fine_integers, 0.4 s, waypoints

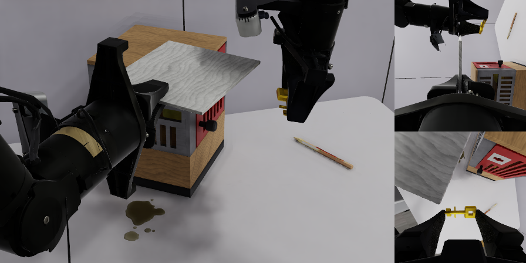R 339 -213 182, 9 12 -99, 93 -36 4, 65. L 301 -30 237, 71 -71 1, 2 0 -100, 4. Camera -233 103 509, 82 -27 -50, -32 -95 0
33912,-21323,18163,-25482,-17431,-2114,6535,30128,-2994,23696,-7141,17498,-17609,368

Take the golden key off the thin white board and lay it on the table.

35603,-21889,17753,-27505,-14197,-2367,6002,36118,-1705,22929,-7941,17054,-17058,0
